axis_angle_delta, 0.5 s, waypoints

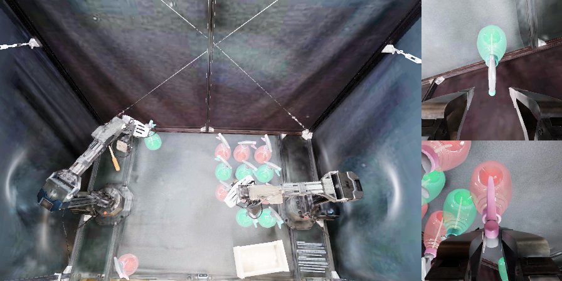R 45 -105 200, 28 28 -92, -71 71 0, 10. L 319 311 233, 39 -14 -91, 35 94 0, 50. Camera -229 8 1245, 44 -2 -90, 2 -100 3

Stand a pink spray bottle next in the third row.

right position: 0.0 -0.1 -0.1; rotation: -0.91 -0.33 -0.24 0.2; gripper: 0.0
left position: -0.1 0.0 -0.7; rotation: 0.51 0.85 0.11 1.2; gripper: 5.2
